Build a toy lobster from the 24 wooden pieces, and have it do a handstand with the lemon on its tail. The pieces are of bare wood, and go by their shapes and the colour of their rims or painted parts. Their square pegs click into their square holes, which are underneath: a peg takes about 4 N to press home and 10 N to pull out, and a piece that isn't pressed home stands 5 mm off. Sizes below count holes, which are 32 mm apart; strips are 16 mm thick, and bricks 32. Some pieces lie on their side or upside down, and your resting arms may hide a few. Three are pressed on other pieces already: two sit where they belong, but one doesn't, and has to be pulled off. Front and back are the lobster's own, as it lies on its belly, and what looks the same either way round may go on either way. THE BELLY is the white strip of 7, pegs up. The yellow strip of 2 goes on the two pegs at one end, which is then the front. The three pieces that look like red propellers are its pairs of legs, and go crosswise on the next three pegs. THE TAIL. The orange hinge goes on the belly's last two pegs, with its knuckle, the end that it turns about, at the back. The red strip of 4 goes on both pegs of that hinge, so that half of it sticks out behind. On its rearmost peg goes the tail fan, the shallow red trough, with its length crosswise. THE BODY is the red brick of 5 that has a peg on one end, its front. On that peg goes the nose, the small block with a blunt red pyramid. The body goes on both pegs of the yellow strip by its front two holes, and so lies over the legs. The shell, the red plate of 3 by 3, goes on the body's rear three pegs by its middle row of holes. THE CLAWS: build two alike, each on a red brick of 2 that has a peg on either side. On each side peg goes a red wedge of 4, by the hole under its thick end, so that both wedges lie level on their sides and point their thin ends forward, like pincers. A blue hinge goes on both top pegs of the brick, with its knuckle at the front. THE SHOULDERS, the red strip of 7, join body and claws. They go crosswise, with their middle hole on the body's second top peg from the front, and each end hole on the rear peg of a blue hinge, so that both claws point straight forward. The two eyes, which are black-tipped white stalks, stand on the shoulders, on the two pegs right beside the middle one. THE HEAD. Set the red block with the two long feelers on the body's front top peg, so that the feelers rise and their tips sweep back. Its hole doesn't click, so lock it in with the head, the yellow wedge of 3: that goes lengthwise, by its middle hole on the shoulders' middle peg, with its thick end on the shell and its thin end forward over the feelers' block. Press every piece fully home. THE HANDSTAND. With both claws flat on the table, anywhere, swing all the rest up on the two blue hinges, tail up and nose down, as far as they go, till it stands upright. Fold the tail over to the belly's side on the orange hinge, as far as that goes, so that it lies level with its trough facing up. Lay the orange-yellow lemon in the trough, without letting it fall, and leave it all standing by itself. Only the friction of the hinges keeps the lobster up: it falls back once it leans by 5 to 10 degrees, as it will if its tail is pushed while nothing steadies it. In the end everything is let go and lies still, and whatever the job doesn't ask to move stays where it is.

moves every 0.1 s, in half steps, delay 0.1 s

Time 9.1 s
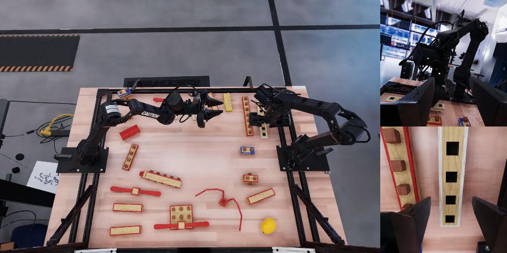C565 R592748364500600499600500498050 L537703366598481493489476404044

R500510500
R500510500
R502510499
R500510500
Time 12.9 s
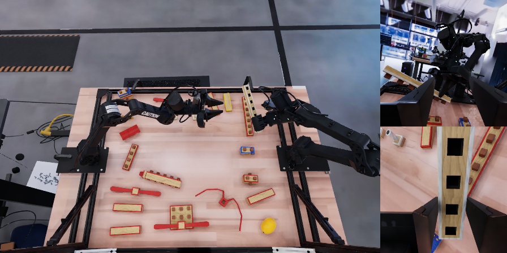C565 R576731364450582526581534548031 L537703366598481493489476404044

R472474498522476523490
R474474496520478523490
R474476496520478523490
R474476496522476523490
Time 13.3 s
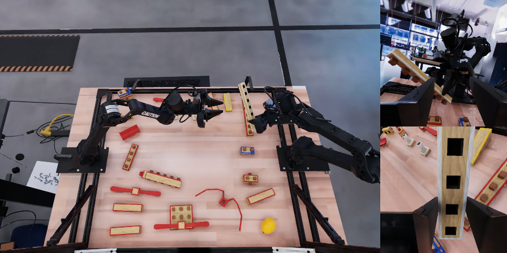C565 R571727364433569527566538565031 L537703366598481493489476404044

R474476497522476523490
R474474497522476525490
R474476496520476523490
R474474496520476523490
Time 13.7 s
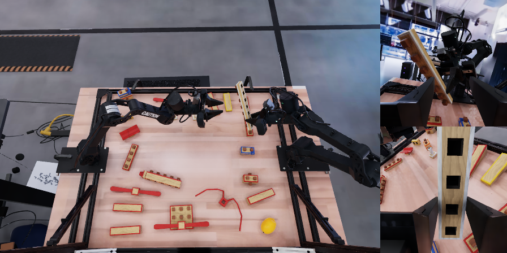C565 R565722363419553523547537580031 L537703366598481493489476404044

R474476496520478523490
R474476496522476525490
R472476496524476524490
R476482497518480519490
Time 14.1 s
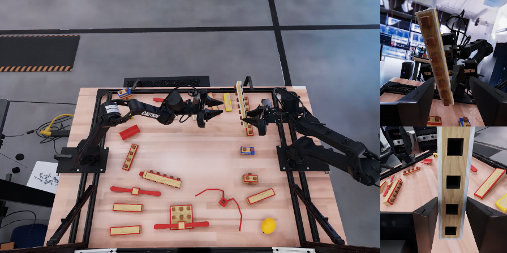C565 R559717363408535516527531591031 L537703366598481493489476404044

R480488498510486514490
R484492496507490510490
R489494497506494506490
R487496500504496505490
